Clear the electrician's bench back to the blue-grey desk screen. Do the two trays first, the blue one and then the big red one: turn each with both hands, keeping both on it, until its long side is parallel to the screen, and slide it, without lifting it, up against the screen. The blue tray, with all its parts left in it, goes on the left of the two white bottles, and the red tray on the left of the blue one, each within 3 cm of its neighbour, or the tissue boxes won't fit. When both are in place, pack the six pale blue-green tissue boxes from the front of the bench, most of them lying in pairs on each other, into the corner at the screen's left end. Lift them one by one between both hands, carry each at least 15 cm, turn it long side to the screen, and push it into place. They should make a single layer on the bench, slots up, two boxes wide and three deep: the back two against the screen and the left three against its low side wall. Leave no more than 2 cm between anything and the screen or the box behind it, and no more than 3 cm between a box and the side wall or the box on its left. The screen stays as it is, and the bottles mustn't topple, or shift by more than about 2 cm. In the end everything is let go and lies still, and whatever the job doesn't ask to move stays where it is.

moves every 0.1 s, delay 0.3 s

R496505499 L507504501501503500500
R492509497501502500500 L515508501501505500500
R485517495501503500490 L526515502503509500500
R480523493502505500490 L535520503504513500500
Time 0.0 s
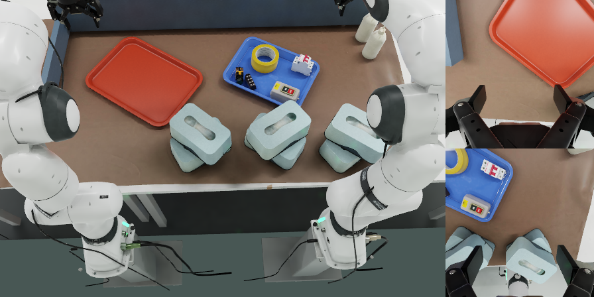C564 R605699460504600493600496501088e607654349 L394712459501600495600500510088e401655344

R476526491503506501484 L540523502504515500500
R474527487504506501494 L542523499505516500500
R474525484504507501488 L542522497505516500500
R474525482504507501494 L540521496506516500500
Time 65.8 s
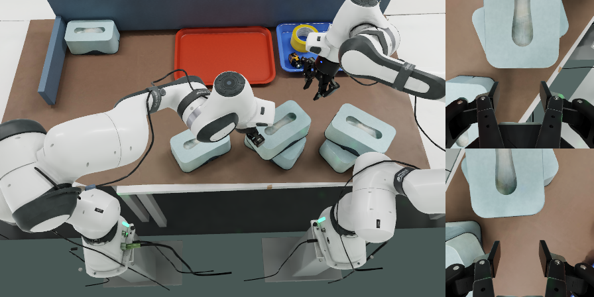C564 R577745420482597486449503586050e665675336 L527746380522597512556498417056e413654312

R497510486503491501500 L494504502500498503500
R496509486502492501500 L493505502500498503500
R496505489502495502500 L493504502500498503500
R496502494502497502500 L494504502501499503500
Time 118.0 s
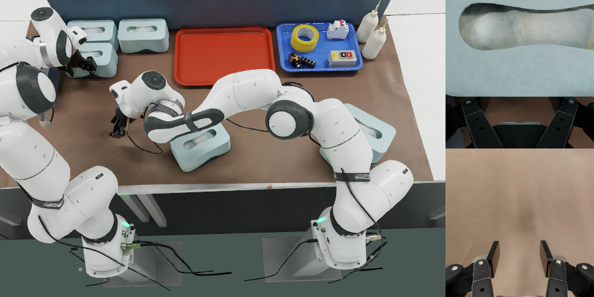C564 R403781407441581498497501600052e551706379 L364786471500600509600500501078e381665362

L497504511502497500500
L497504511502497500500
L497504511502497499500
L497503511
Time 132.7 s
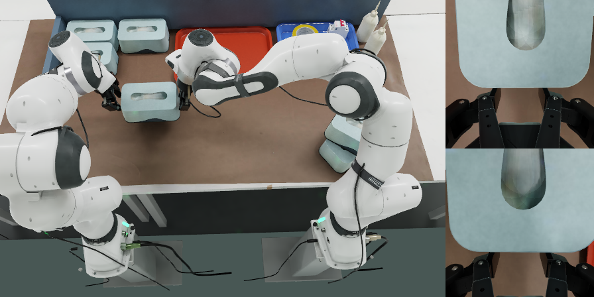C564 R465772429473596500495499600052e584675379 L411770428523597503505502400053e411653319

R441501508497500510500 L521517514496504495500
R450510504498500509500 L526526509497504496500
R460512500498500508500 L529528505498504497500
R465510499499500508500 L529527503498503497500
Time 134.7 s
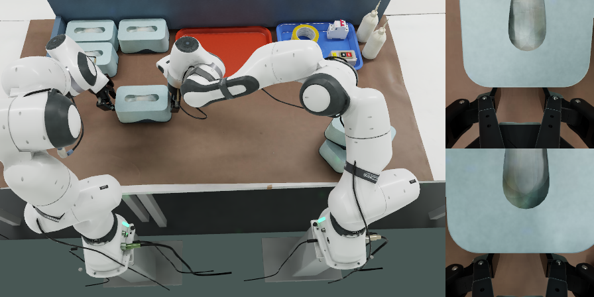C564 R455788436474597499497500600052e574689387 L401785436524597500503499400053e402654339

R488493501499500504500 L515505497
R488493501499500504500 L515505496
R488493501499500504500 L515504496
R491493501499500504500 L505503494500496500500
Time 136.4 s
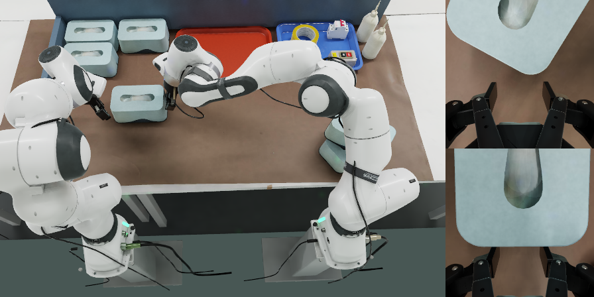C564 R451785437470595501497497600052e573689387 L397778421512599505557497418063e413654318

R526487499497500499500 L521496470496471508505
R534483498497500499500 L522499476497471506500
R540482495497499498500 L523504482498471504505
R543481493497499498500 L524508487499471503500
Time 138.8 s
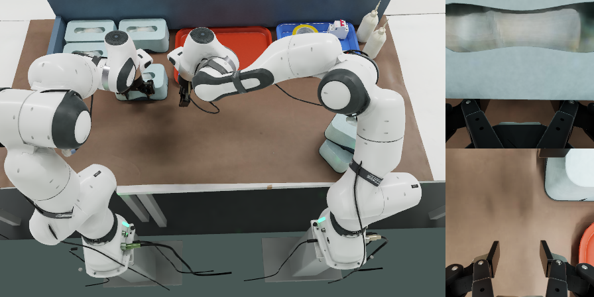C564 R465779437472596499497500600052e583679384 L422787445497600506600503501078e406656345

R496500502 L499502537
R496500502 L499501533
R496501502 L498500529500498502500
R496502501 L496498528501498502500
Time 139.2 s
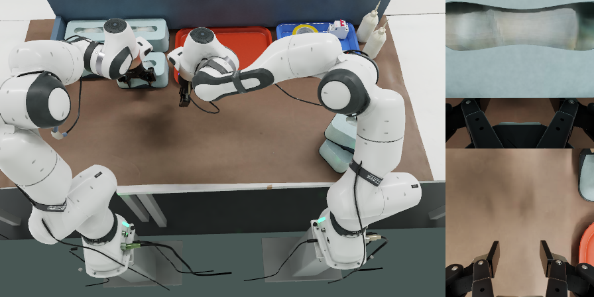C564 R465778437472596499497500600052e583679384 L423787460501600508600499502078e392661357

R496502500 L496498526501498503500
R497502499 L495498521500498503500
R498501499 L494499518500498503500
L495499517500498503500
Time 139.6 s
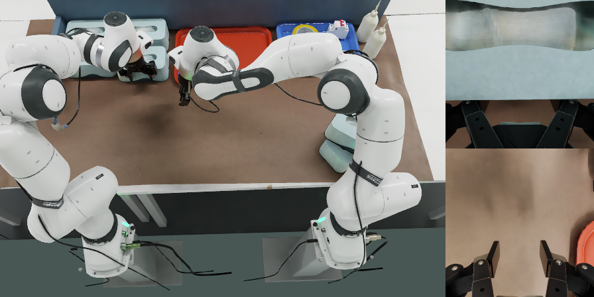C564 R465778437472596499497500600052e583680384 L423787468502600508600497502078e388665364

L494499517500498503500
L494499517500498503500
L494499517500498503500
L494499516501498503500
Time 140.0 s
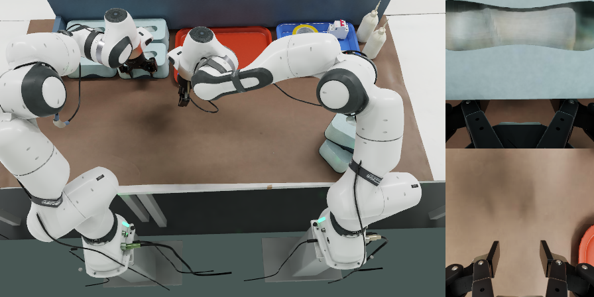C564 R464779437471596499497500600052e583680385 L423787471502600508600498502078e387667366

L494499513501498503500
L494498512501499503500
L494498512
L494497512
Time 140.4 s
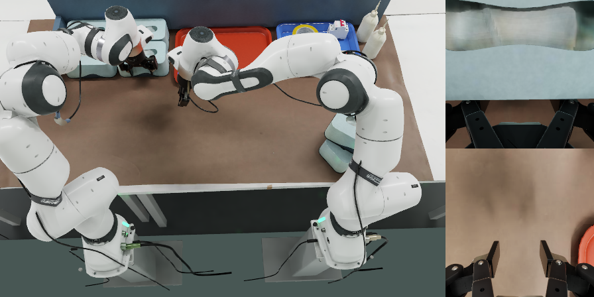C564 R464779437471596499497500600052e583680385 L423788473502600508600498502078e387668368

L494497512
L494497512
L494497512
L494497512
L494497512
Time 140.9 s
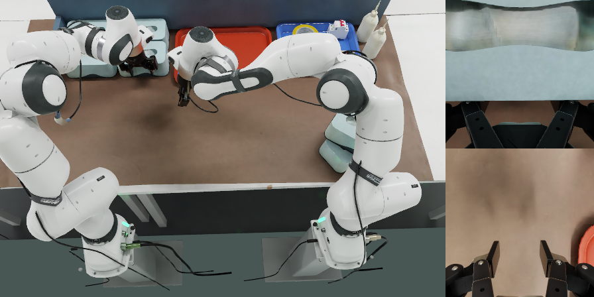C564 R464779437471596499497500600052e583680385 L423788473501600508600498502078e387668368

L494497512
R506498498 L495491507
R512496496500501500500 L495484502
R521494493499502500500 L498472497501503501500
R530491490 L500460492501506501500
R538489487500503499500 L502449489500513502493
R542488485500504499500 L502443488499519503493
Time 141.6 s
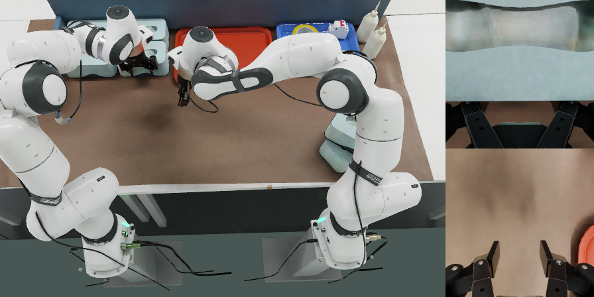C564 R464778437471596498497501600052e584680384 L424787473501600507600498502078e387667367

R543488483501504499500 L504449489498522504489
R542489483502504499500 L507457492497524504495
R542490484502504499500 L511471496497525504492
R542491485502505499500 L515482500496526503500
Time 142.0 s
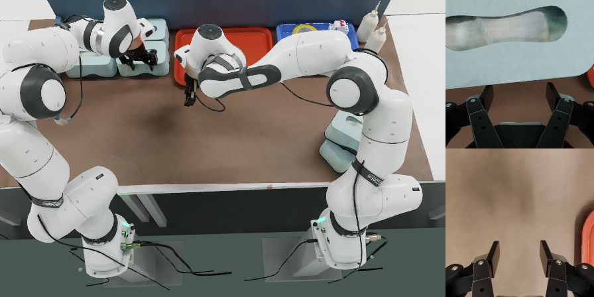C564 R471776435471596496499504600052e588676382 L426777472503600507599497490071e388665364

R542491486502505499500 L518489503496527502493
R542491487502505499500 L521494507495528502500
R543491487502505499500 L522497510495528502493
R543491488503505499500 L523498512495528501500
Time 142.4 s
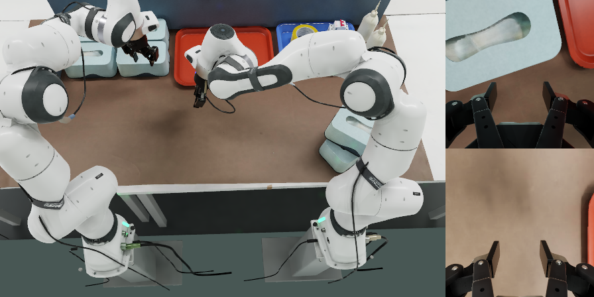C564 R480773431471596496502505600052e594669376 L430767472501600505594501466063e391663362

R543492488504505498500 L523498514495528501494
R544493489504505498500 L522498514496529502500
R544494490504506497500 L521498516496529502500
R545495492505506496500 L520498517497528503500
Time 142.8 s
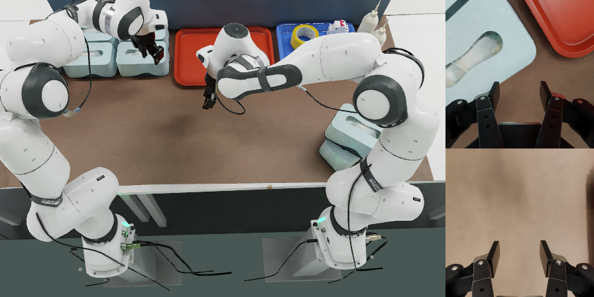C564 R489769428470595494504508600052e599663368 L437766474500600501581501442056e390667367

R547496493506506495500 L517500519497528503500
R549498494506506494500 L515502521497528503500
R552499495507507491500e451494408 L514503523498528504500
R552496497508507490500 L514504524498528504500
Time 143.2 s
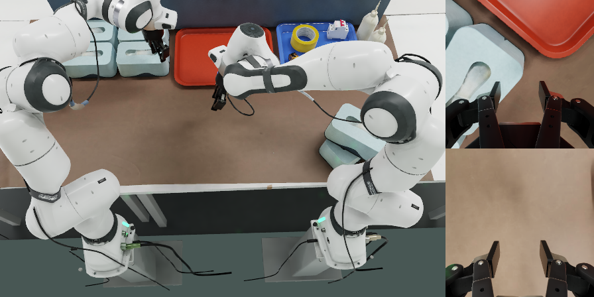C564 R497765423466594492506511599052e599657355 L444766478498600499562500421054e390672374

R549491497507507492500 L514504524498528504500
R545488495505507495500 L515503524498528504500
R544487494504506496500 L513504524499526504500
R544488493504506497500 L512506523499525503500
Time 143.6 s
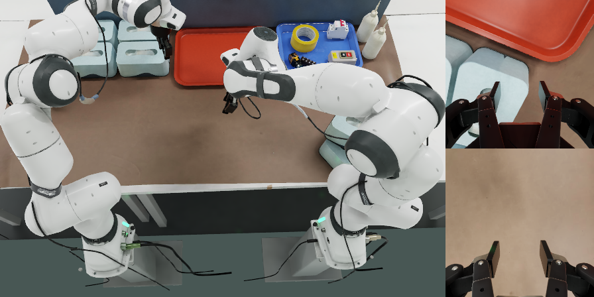C564 R509764420470595494510510599052e589654334 L449768484494600498534500406054e393679382

R544488492504506497500 L508515519499519503500
R543487491504506498500 L504523515499514502500
R543487490503506498500 L500530510500508502500
R543486489503506498500 L497533508500505501500
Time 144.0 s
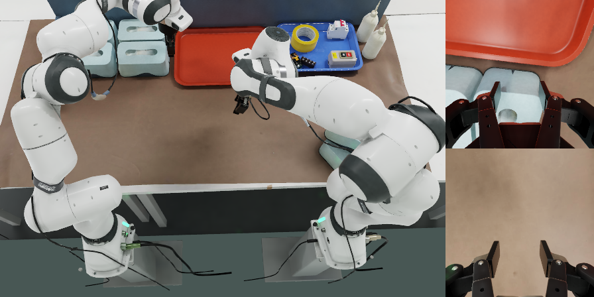C564 R517762418471596495513510599052e586655323 L453770488491600499513500401054e396685388

R542486488503506498500 L492525508501503500500
R542486488503506498500 L487517506501503500500
R541486487503506499500 L481506505502503501500
R541486487503506499500 L477498503502503501500
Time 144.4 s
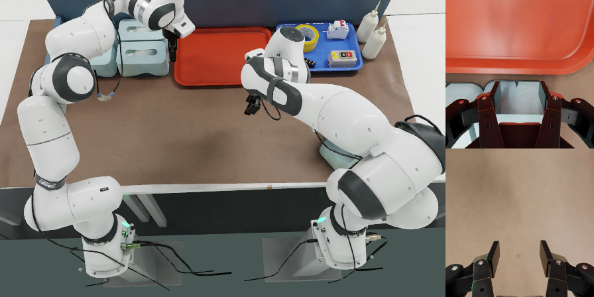C564 R527760416472596495517510598052e586656314 L454780490490599498505499400054e397690391

R541486487503506499500 L474494502502502501500
R540486486503506499500 L473493500502502501500
R540486486503506499500 L476492498502502501500
R540487486503506499500e504515460 L479491496502503502500
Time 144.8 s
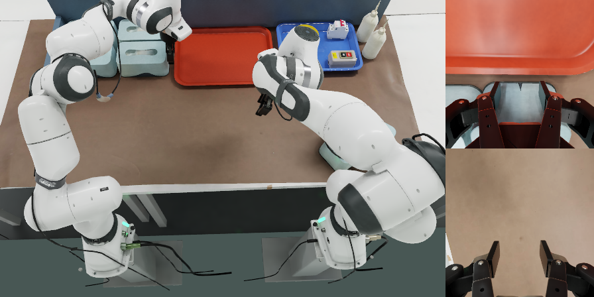C564 R536757413473596495520511597052e586658306 L450785491491600497505498400054e396692392

R540487485503506499500e504515461 L488488495502503502500
R541487485503505499500 L495486494502502502500
R543488484503505498500 L503477494502502502500
R545488485503505497500 L510469494502502502500
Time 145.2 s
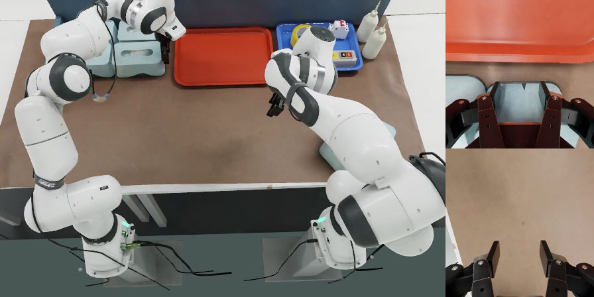C564 R545753410472596495524512596052e586660299 L446786493492600498505498400054e393692392

R541490486503505497500 L509462494501502502500
R536492487502504496500 L506460494
R531494489502503496500 L501461495
R528495490502503496500 L499465496
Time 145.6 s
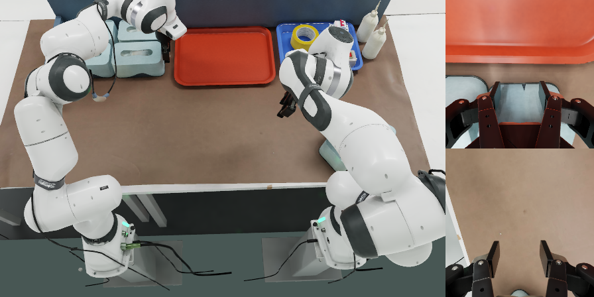C564 R553750407470595496527512596052e587662293 L448783493492600499504500400054e394691391

R524496492502503496500 L498472496
R522497493503502497500 L498476495
R521498494503502497500 L499478495
R520498494503502496500 L499478495
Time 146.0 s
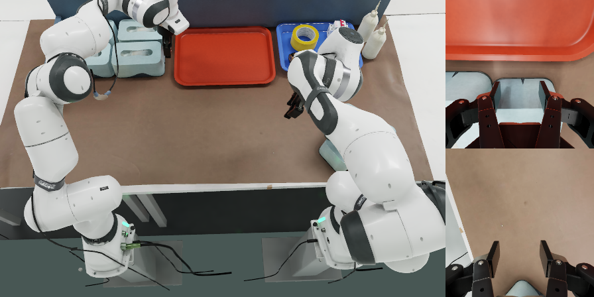C564 R558749405470595496529513595052e587664290 L449776492490599500504501400054e396689390

R520498494502502496500 L499476495
R519497494502502496500 L499475495
R519497494502502497500 L499476495
R518497495502502497500 L499479495
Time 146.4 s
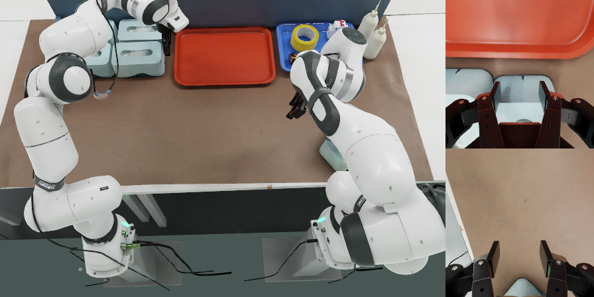C564 R560748405470595497529512595052e587665289 L449773493490600500504501400054e396688390

R518498495502502497500 L499483495
R517498495502502496500 L499485494
R517499495502502496500 L499486494
R514498496502502497500 L499486494
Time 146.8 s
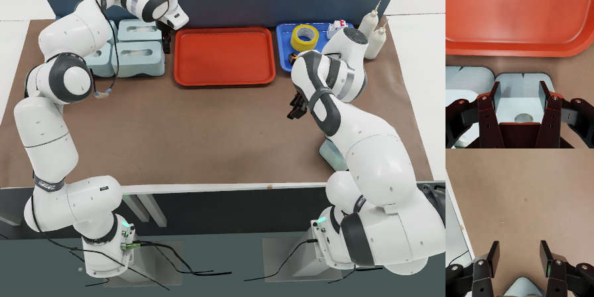C564 R560748405470595496529513595052e587665289 L449771493490599500504501400054e396687389

R510498497502502498500 L498487496
R505499498 L498491497
L499496498
hold
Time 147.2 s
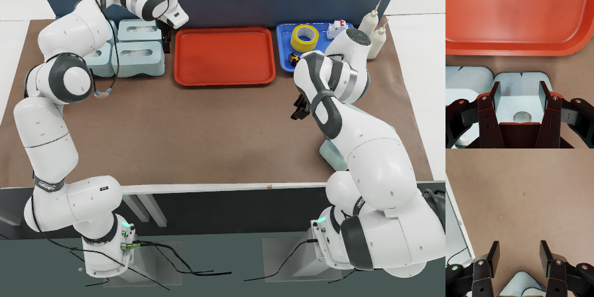C564 R564748404472596498530511595052e587666287 L449769492490600499504500400054e397686389

R499501501 L500503500
R498501502 L500504500
R498501502 L500504500
R498501502 L500504500
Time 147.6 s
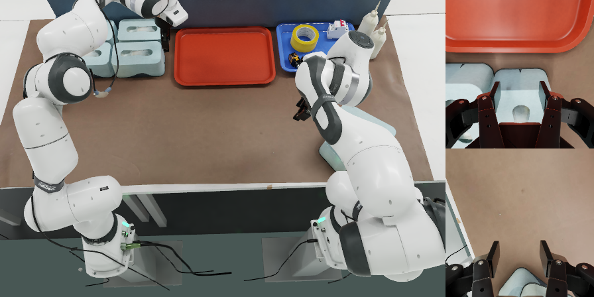C564 R565747403473596500531509595052e587668284 L449766491490599500503500400054e397685388

R498501502 L500504500
R498501502 L500504500
R498501502 L500504500
R498501502 L500503501
R498501502 L501502501
R498501502
R498501502
R498500502
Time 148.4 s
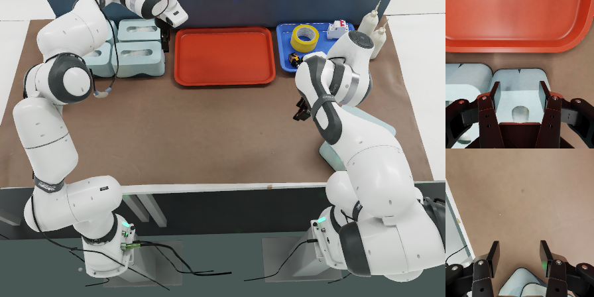C564 R565747403473596500531509595052e587668284 L449767491489599499503499400054e397685388

R498499502
R498498502
R498498502
R499499502
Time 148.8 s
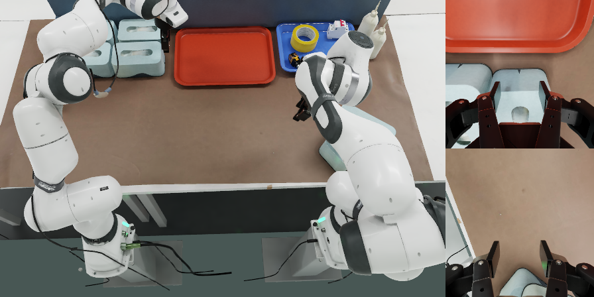C564 R565748403473596499531510594052e587667285 L449767491489599499503499400054e397685388

hold
hold
hold
hold
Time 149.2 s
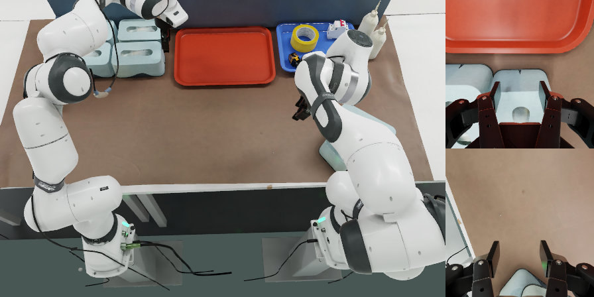C564 R564748404473596499531510595052e587667285 L449767491490599499503500400054e397685388

R505499499 L507499496501501499500
R509498498 L515498492
R516496495500502500500 L526496484501503498500
R522494493 L535494477501504497500
R526492490500503501500 L539492473502505497500
R528492486499503501500 L538491471502504497500
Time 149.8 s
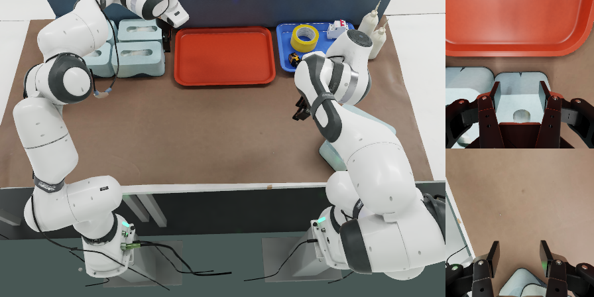C564 R565748404474596499531510595052e587667286 L451767491491600500502500400054e397685388

R528491484 L536490470503504498500
R529491482500502501500 L535489470503503498500
R529491481501502500500 L535490470503503498500
R529492480 L535490470502503498500
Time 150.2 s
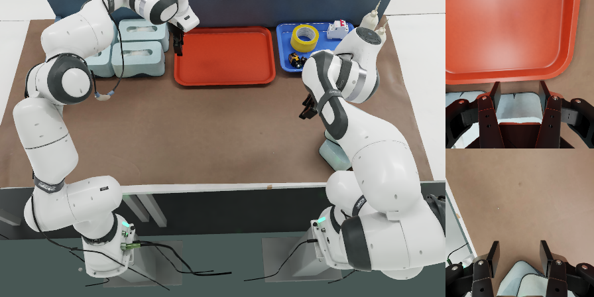C564 R571746404474596498534511593052e587666286 L464767486497600501495501400054e398684387

R529494479502501500500 L535491470502503498500
R529496479 L535491470502502498500
R529498478503500501500 L536491471502502498500
R529499478503500501500 L536491471502502498500
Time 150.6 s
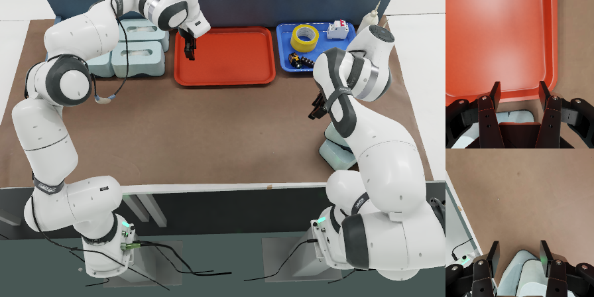C564 R578744402474596497538513592052e587667285 L477765479502600503489503401054e400681384

R528500478503500501500 L536491471502503498500
R528500478502500501500 L536491472502503498500
R527501478 L536490472502503498500
R527501478502500501500 L536490472502503497500
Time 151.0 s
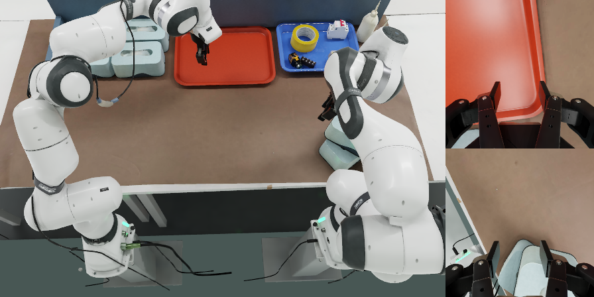C564 R585743400474597497540514591052e586668284 L490763472507600504484505401054e402680383

R526501478 L536490472502503497500
R526501478503500501500 L536491472502502497500
R525500477503500501500 L536491472502502497500
R525501477503500501500 L536491472502503497500
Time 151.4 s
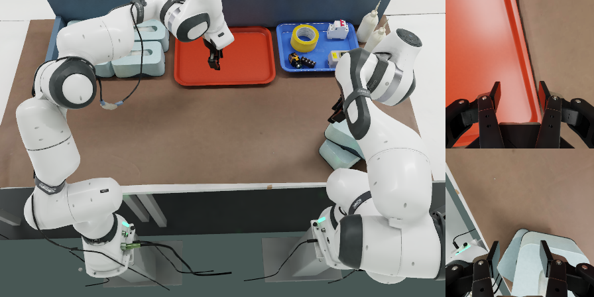C564 R594743397474597497543515589052e585669283 L504761464513599504477507403054e406679383

R524501477503500501500 L537491472502503497500
R524501478503500502500 L537491473501503497500
R523501478503499502500 L538491473501503497500
R523501478502499502500 L539491473501503497500
